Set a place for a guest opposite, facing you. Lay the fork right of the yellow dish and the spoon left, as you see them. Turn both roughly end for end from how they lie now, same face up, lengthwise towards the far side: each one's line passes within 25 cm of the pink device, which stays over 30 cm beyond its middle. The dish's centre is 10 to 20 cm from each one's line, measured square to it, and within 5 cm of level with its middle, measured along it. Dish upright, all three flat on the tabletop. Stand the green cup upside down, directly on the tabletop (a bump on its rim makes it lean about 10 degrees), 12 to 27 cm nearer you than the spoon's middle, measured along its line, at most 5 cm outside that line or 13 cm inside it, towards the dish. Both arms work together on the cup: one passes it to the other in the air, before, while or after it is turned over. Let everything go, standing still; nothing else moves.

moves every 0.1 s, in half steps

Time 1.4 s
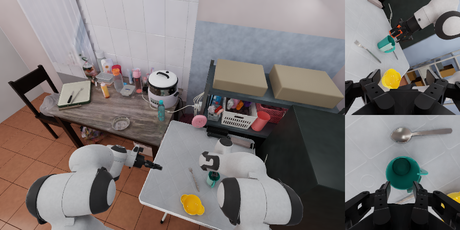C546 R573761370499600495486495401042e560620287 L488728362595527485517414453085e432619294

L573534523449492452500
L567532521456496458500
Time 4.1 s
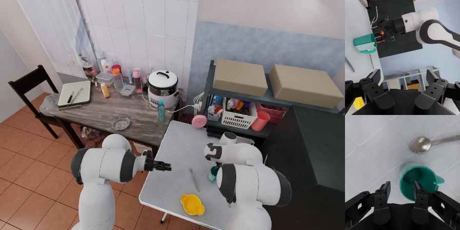C546 R584768385499600494477494403042e564629302 L502735365599497485494403478085e440631319

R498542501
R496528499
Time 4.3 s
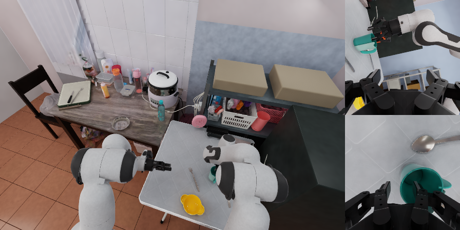C546 R584772385499600495478494403042e564630305 L502735365599497485494403478085e440631319

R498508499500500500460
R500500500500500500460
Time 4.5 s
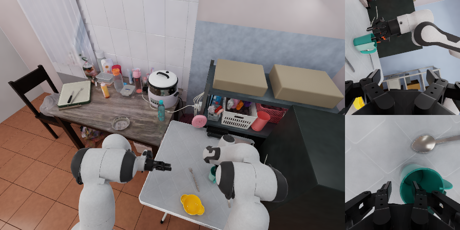C546 R583773385499600495478494403034e564631305 L502735365599497485494403478085e440631319

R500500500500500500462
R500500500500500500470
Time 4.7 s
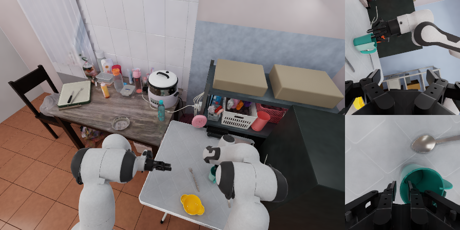C546 R583773385499600495478494403016e564631305 L502735365599497485494403478085e440631319

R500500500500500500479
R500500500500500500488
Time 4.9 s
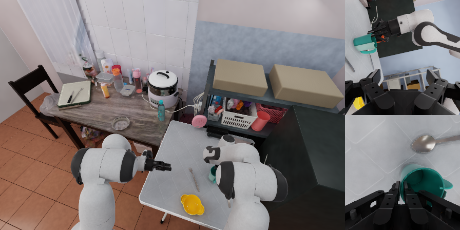C546 R583773385499600495478494403006e564631305 L502735365599497485494403478085e440631319

R500500500500500500494
R500500500500500500494
R500484500500500500494
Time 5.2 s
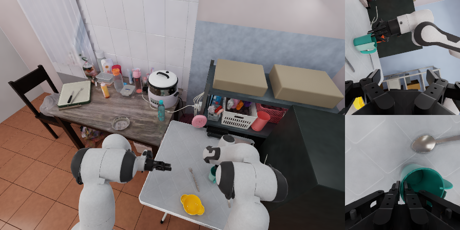C546 R583773385499600495478495403006e564630305 L502735365599497485494403478085e440631319

R498466499
R479436494502492521494
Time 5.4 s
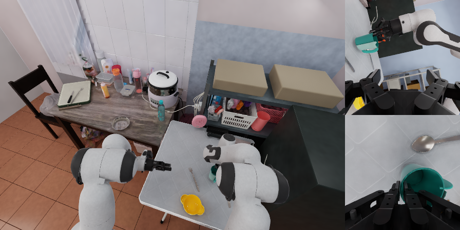C546 R583769385497600495479494402006e564629302 L502735365599497485494403478085e440631319

R460420487507484541494
R439420480513480562494
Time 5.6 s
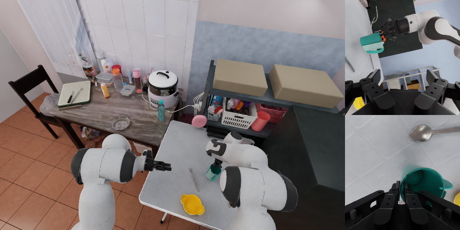C546 R578760384479598497487494401006e566625296 L502735365599497485494403478085e440631319

R426428475517476571494
R407440476524474577494
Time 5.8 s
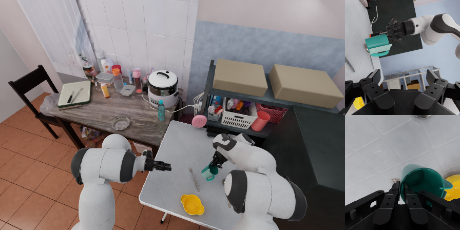C546 R569753381454589500497499400006e568623292 L502735365599497485494403478085e440631319

R409442478529478575494
R407446476531482573494
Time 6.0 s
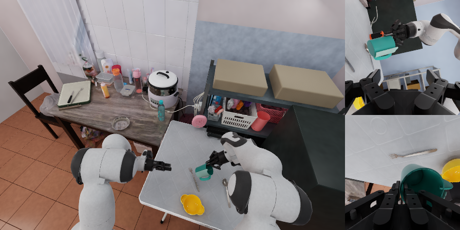C546 R559747378431572505504510401006e570623291 L502735365599497485494403478085e440631319

R404448472532482571494
R408450474534486570494
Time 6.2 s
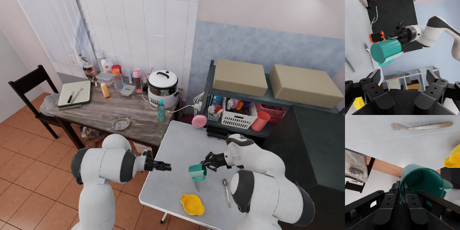C546 R549741375414551507506524403006e572624292 L502735365599497485494403478085e440631319

R410452474536490571494
R415454476534494564494
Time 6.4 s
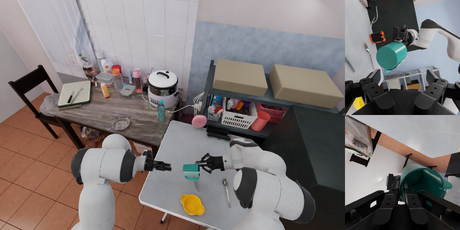C546 R541737373406532509503534406006e575626293 L502735365599497485494403478085e440631319

R423460478528496554494
R444468486516498530494
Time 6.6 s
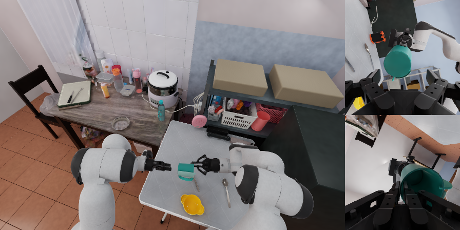C546 R532732371401508510495545411006e578628297 L502735365599497485494403478085e440631319

R462476489507500512494
R483486493
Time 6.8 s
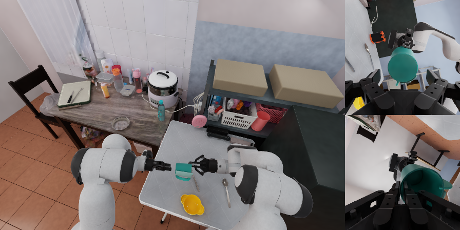C546 R529730370401505510494547412006e578628297 L502735365599497485494403478085e440631319

R493494496
hold
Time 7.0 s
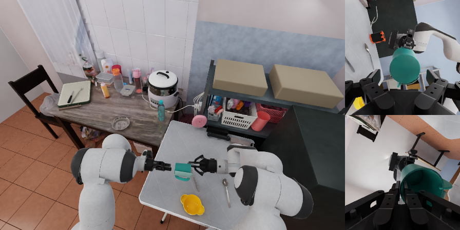C546 R528730370401505510494547412006e577628296 L502735365599497485494403478085e440631319

hold
hold
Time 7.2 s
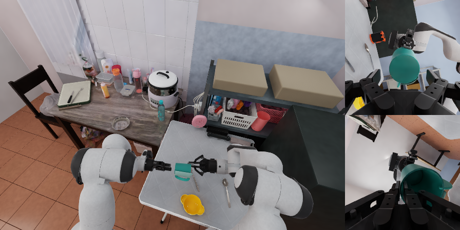C546 R528730370401505510494547412006e577628296 L502735365599497485494403478085e441631319

hold
L517498499
L533498495498500501500
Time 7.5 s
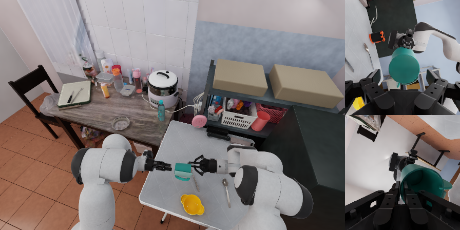C546 R528730370401505510493547412006e577628296 L504734365599497485493403479085e441631318

L552498492
L557498491497498503500
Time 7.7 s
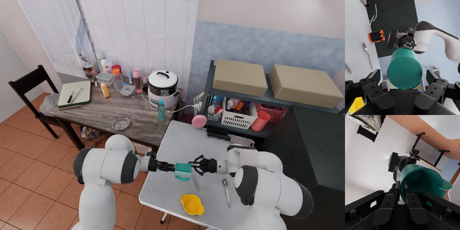C546 R528730370401505510493547412006e577628296 L509734364599497484494402480085e443631318

L543496494
L528498498
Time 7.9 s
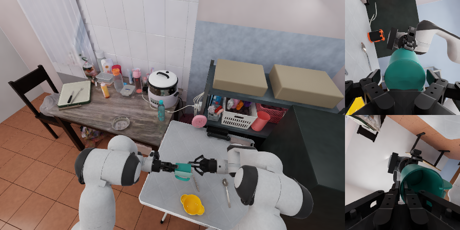C546 R528730370401505510493547412006e577628296 L514734363599498485495402480085e444631317

L510498501498500499460
L502498501498500499460
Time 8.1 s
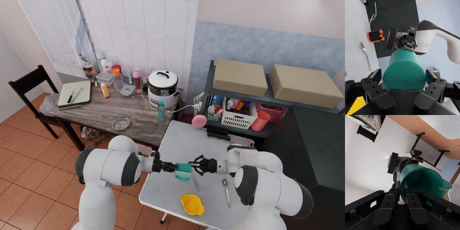C546 R528730370401505510494547412006e577628296 L515734363599497485494402481078e444631316

L499498502500500500460
L500500500500498500460
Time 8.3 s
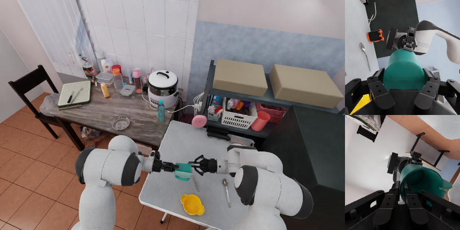C546 R528730370401505510494547412006e577628296 L515734363599497485494402481068e444631317

L500500500500498500460
L500500500500498500460
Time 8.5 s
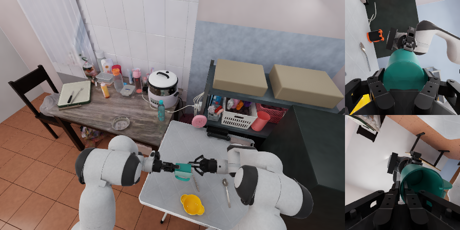C546 R528730370401505510494547412006e577628296 L514734363599497485494402481068e444631317

L499500502500500500460
hold
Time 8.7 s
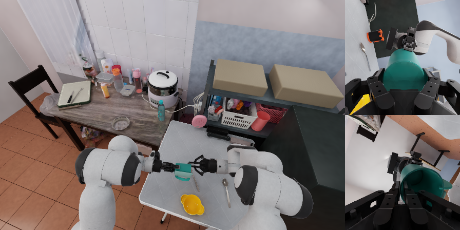C546 R528730370401505510494547412006e577628296 L514734363599497485494402481068e444631317

R500498500500500500526
R501498498500500500526
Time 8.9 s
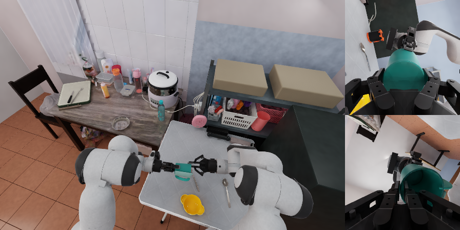C546 R528730370401505510494547412012e577628296 L514734363599497485494402481068e444631317

R502500499500500500524
R504502501498502499516
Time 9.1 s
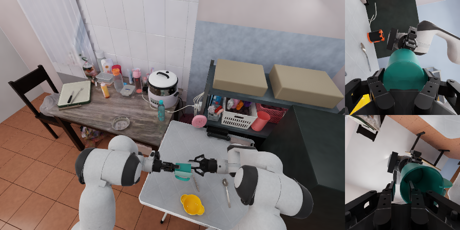C546 R528729370401505510494547412028e577628296 L514734364599497485494402481068e444631317

R519502499500500500507
R535500495
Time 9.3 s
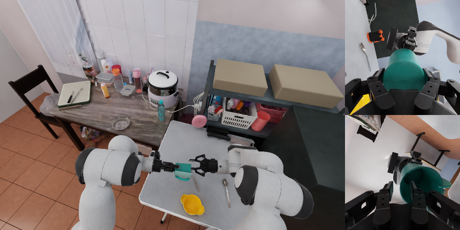C546 R529730370401505510493547412032e577628296 L514734364599497485494402481068e444631317

R570512489486500492500 L485500500
R592526485471502484500 L468502503499500502490
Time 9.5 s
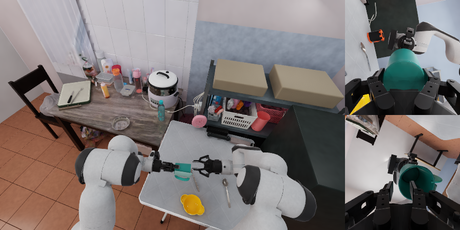C546 R535731369401507510494543410032e579628296 L514734364599497485494402481068e444631317

R592542483449508467500 L447516495503500526490
R578550481432514455500 L440528485507502550490
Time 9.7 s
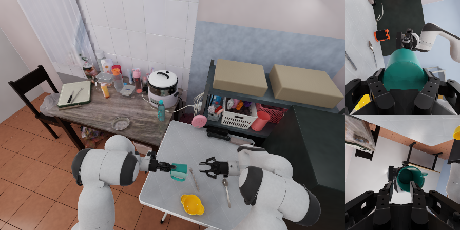C546 R547735367402519511495527404032e580627294 L508737364599503485500402480068e442630316

R564554479428522448500 L452536465509504569490
R563556476431528451500 L463546454510504576490
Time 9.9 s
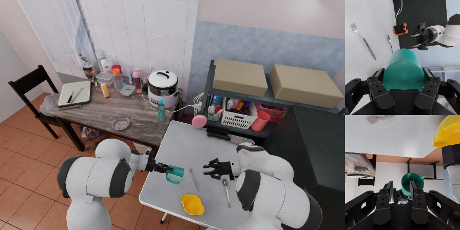C546 R555742365411545510487495401032e575623289 L501741360592535484531408476068e439622302

R569564476435536452500 L474566447508502579490
R571566477437540451500 L478564446508502579490
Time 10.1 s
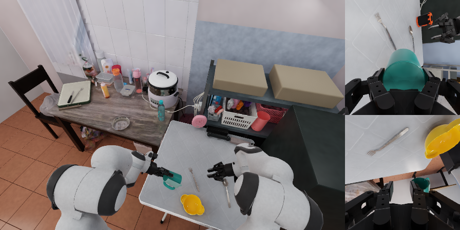C546 R563749362422562509470475408032e572622286 L498749355578561485556421473068e438618292

R569562478442548450500 L481562451510504580490
R567560478446552449500 L480566455510504580490
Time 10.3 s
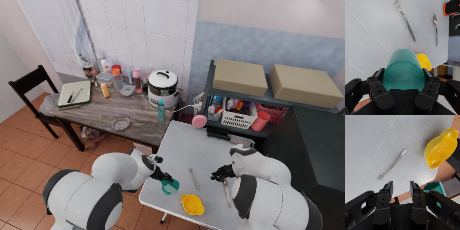C546 R571755360437577507448464422032e570620284 L496755350557581486575442469068e439616286

R567562476454556449500 L481568463507504577490
R569564476459560447500 L482570470508504575490
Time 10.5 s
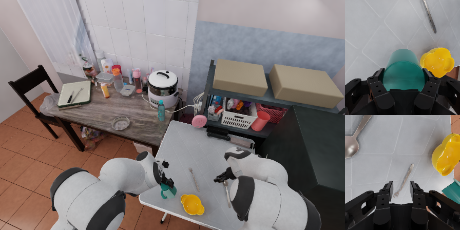C546 R578762358454588506426465443032e568620284 L495762346534593488587464467068e442617286

R569562478467564447500 L485562487505502554490
R565556477473560451500 L491558493507502535490
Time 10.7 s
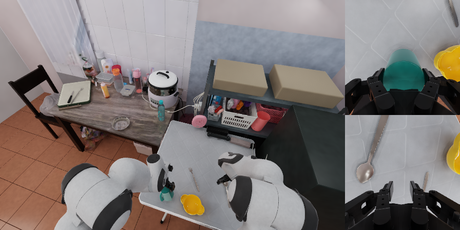C546 R583766356468595505412472461032e567620285 L494767345520597489591478466068e446618288

R543538487484536468500 L498532499504500516490
R545538488488536469500 L501516504
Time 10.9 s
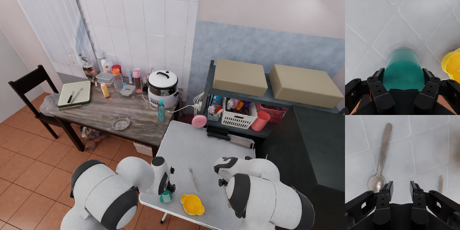C546 R589772354483599502403484480032e567621288 L493772344513599490593485466068e450620292

R556542487492546464500 L499510502
R542536485494530471500 L498512499
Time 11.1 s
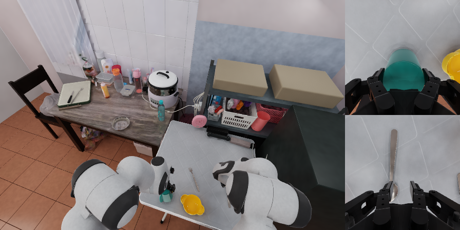C546 R595776352496600501400496495032e567623291 L493773344513599490593485466068e450620293

R526528491498512487500 L500508500501502498517
R530518496499508496500 L503498503501500498517
